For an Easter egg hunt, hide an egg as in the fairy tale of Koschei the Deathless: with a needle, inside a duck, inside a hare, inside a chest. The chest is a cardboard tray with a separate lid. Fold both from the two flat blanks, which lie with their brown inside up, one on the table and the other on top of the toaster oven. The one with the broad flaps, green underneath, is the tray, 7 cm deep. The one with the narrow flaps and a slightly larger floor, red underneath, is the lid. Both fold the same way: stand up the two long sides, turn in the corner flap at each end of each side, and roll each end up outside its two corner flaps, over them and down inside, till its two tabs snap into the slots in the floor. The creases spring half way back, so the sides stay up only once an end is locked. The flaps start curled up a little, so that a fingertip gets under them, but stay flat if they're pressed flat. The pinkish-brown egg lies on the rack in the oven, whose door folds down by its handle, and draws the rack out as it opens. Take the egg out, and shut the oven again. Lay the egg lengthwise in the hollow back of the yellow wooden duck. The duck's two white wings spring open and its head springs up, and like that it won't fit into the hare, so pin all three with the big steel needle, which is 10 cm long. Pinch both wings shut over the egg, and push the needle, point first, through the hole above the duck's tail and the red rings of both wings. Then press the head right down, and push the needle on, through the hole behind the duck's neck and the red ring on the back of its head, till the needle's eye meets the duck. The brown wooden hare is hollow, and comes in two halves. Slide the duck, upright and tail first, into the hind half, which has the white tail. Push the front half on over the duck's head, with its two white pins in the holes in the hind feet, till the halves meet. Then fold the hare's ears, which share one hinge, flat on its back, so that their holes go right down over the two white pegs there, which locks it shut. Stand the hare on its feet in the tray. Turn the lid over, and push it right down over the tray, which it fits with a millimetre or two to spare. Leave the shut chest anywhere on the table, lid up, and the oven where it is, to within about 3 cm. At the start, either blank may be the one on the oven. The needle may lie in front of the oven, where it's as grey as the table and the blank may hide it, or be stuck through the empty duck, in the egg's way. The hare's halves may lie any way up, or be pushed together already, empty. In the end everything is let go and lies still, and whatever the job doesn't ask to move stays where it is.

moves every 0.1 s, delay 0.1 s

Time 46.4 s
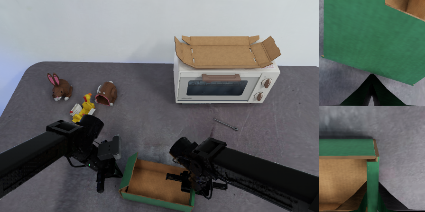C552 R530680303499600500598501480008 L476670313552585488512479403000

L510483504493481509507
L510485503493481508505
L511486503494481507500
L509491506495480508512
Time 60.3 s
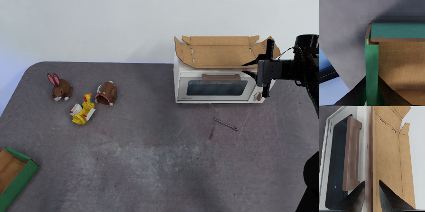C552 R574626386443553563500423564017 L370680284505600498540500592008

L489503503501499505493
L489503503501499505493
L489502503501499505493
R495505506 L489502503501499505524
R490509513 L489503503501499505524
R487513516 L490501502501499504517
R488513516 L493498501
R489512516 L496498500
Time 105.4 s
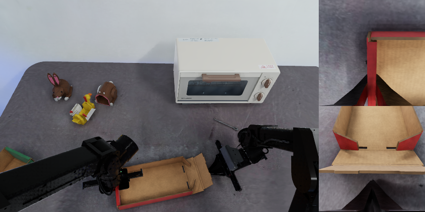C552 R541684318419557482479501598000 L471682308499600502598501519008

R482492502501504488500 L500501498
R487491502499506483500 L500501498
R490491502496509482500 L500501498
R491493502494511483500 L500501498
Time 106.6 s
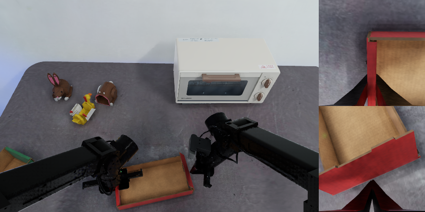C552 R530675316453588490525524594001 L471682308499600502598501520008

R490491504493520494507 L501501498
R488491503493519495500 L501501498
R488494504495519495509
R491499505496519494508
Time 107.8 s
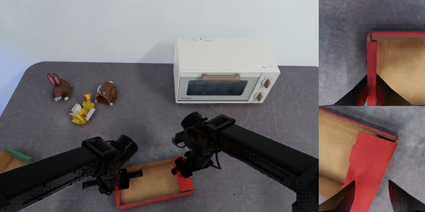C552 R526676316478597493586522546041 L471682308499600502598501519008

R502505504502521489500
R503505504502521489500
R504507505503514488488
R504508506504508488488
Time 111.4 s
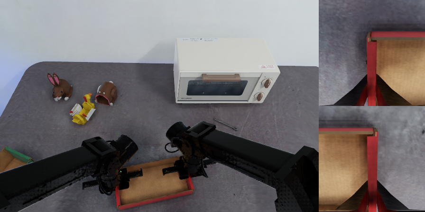C552 R527683316499600499598501520008 L471683307499600501598500520011

L499499500500501500519
R506501491496500497492 L496497504
R506501490496500497492 L496497504
R505500491496500497492 L497498503
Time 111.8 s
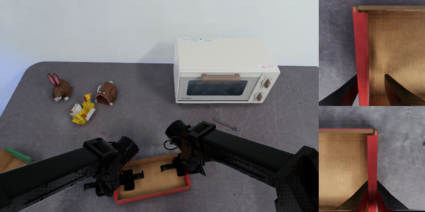C552 R526682319497600503598502519008 L472683306501600499598499519033

R503500493497499498492 L498499502
R502500495 L499485501
R501500496 L500472501
R501500496 L500465500
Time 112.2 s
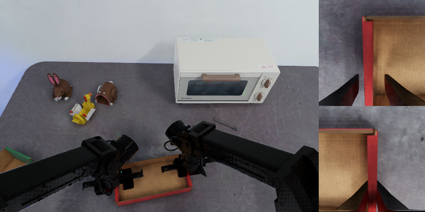C552 R527682318499600502598501518008 L471680307500600500598500519033

R501501497 L498466498
R500501498 L490471507
L484475517
L481477522
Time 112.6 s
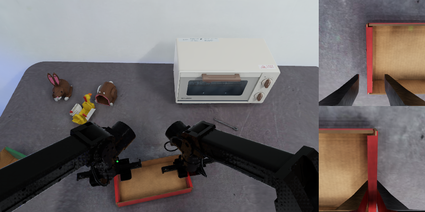C552 R527682317499600501598501519008 L470667310501600501598499519033

L488486514
R505487498500502500492 L488496517499504500540
R508474496500504500492 L485501525500507499540
R509465499501506500492 L482502532501508498540
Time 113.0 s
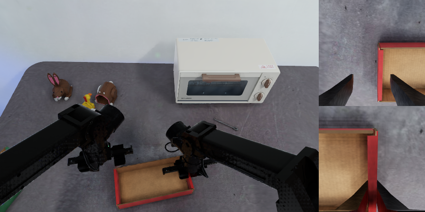C552 R529680315500600498598500518008 L464662318500600501598500518057

R518474500502510501492 L484501533502510498521
R529486496502513501492 L485501534503510498509
R534492493501514501492 L485502534503510497500
R532494494502514501492 L485502534502510497500
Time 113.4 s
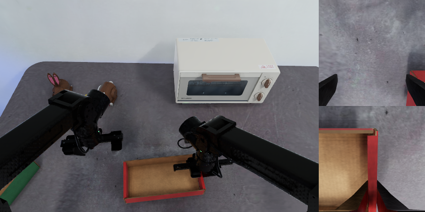C552 R538672312501600497600499507008 L456663330501600503600499508087

R532496495503514501492 L485502534502510498500
R532497495503514501492 L485501533503510498500
R533497496503515502492 L485501533503510498500
R533497496503515502492 L485502533503510498500
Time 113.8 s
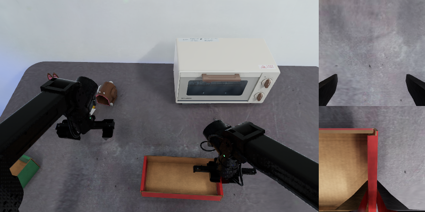C552 R551672307501600496600499490008 L449663343503600506600498497087

R533497495503514501492 L485503532502510498500
R533497495503513501492 L485502532502510499500
R533497494503513501492 L485502533503509499500
R533497495503512501492 L485502532503509499500
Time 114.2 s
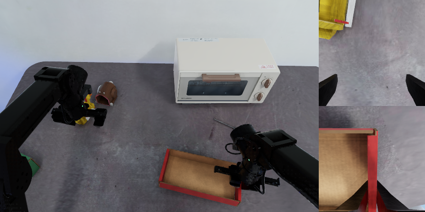C552 R565672303500600496596499472008 L441664357503599510599498486087

R534497494503512500492 L485503532502509499500
R535497495503512500492 L485503532502510499500
R535497495503512500492 L485504531502510499500
R535497495503512500492 L487509529502509499500
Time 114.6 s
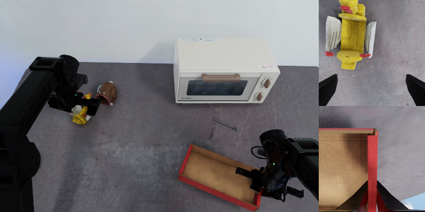C552 R579672298499600496590499456008 L434664370503599514597500475087

R536497494503512500492 L489513527502508499500
R536497494504512499492 L491516526502508499500
R536497494504512499492 L496511516501505499500
R537497494504512499492 L500506505500503498500
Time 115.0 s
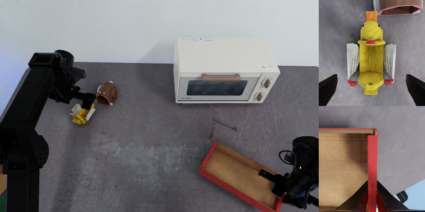C552 R593671293499600496581498441008 L429668380503598517594503467087

R537497495503512499492 L504502500
R538496496504511498492 L504501501
R540496495504512498492 L504501502
R540496495504512498492 L504501502
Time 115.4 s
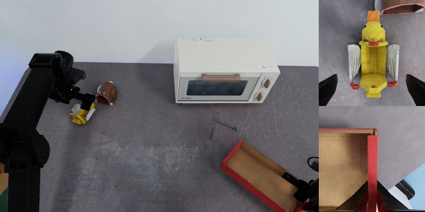C552 R606671288498600495569498428008 L428669380504599516594502465087

R540497495504511497492 L503501502
R541497495504512497492 L502501501
R541496495503512497492
R541498495503512496492
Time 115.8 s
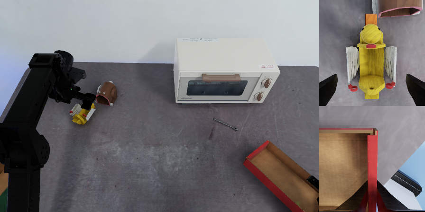C552 R619671284496600496556499417008 L429668381505598517594501465087

R542499493503512496492
R541499493503512496492
R529498498503508496492
R519506501503505496492
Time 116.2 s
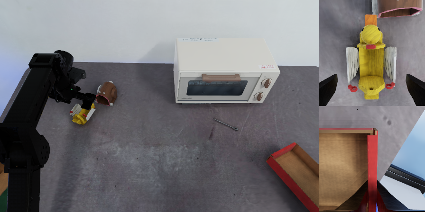C552 R632672280496600496543498410008 L429668381505598517594501465087

R515513502503504496492
R516516502503504496492
R516512503503504496492
R515509503503504496492
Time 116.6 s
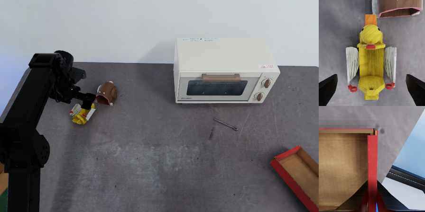C552 R635677279496600497540499408008 L429668381505598517594501465087

R513506503502503496492
R512504503502503496492
R510504503502502496492
R509505502502502496492
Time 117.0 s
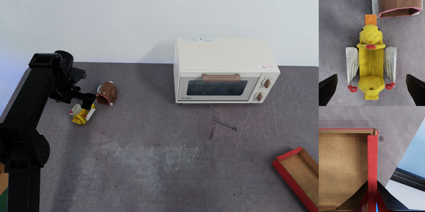C552 R636681279495600498538500407008 L429668381505598517594501465087

R509505502502502496492
R509506502502502496492
R510504502501502496492
R510502503501501496492
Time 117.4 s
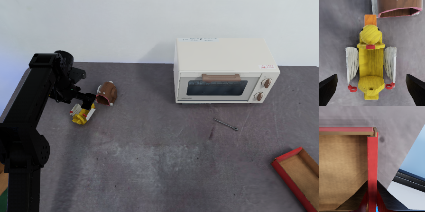C552 R636682279496600499538501407008 L429668381505598517594501465087

R510501502501501496492
R510501502501501496492
R510501502501501496492
R510501502501501496492
R510501503501501496492
R510501502501501496492
R510501502501501495492
R510501502501501495492
R510501503501501496492
R510501503501501496492
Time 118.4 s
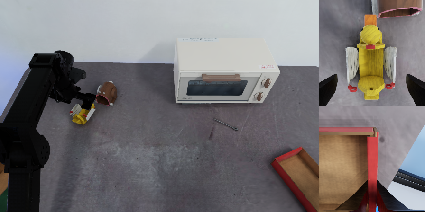C552 R636682279496600499538501407008 L429668381505598517594501465087

R510501502501501496492
R509501502501501496492
R509501502501501496492
R509501502501501496524 L500509501
R509501502501501496524 L500517502500499501500
R508500502501501496517 L501520504
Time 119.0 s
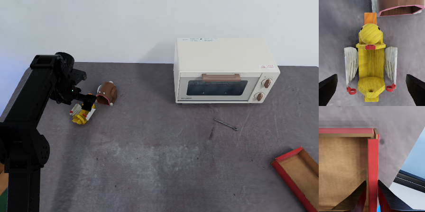C552 R637683280497600499538500407021 L429672380505599516594500465087

R504497501 L501517506
R501498500 L500517507
L500518507
R500488500 L499512505501499500460
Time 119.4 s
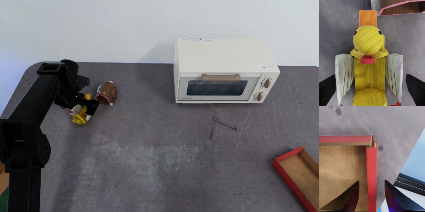C552 R638683280499600500537500407031 L430679382505599516594501465087

R500477500 L499504502500499500460
R500471500 L499499501501500500460
R497472498 L499499500500500500460
R488479509500496500509 L499499500500500500460
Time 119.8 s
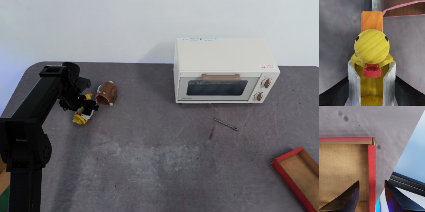C552 R640675280501600501537500407031 L430682382505598517594501465049

R479485521501492497509 L499499500500500500460
R475488529502489495505 L499499500500500500460
R476489528502490494500
R477489528502490494500
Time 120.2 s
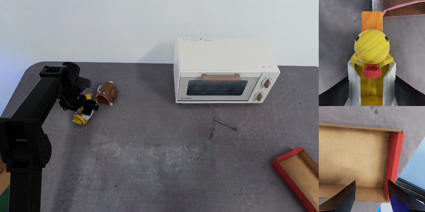C552 R632668288505600503547500412039 L430682382505598516594501465049

R479489529503490494500
R479489529503491494500
R479489529503491494500
R479488529504491494500
